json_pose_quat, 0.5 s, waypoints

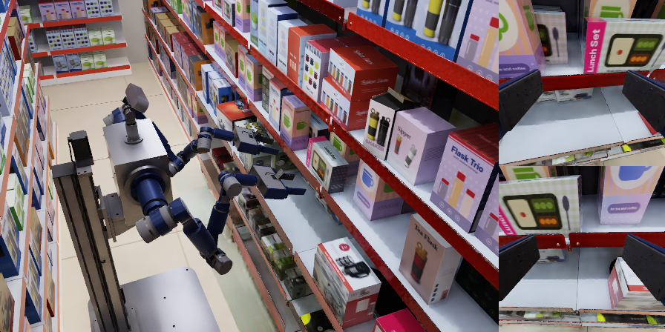R 606 -226 434, 94 -1 -35, -3 -100 -4, 86. L 639 55 436, 91 -21 -35, -21 -98 4, 86. Base. Camera -85 -1398 1442, 32 76 -56, 92 -39 0
{"right": {"position": [0.606, -0.226, 0.434], "rotation": [0.007, -0.821, 0.023, -0.571], "gripper": 0.086}, "left": {"position": [0.639, 0.055, 0.436], "rotation": [0.079, 0.818, -0.075, 0.565], "gripper": 0.086}, "base": [0.000, 0.000, 0.000]}

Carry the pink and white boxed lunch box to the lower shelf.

{"right": {"rotation": [0.007, -0.820, 0.023, -0.571]}, "base": [0.024, -0.005, 0.000]}
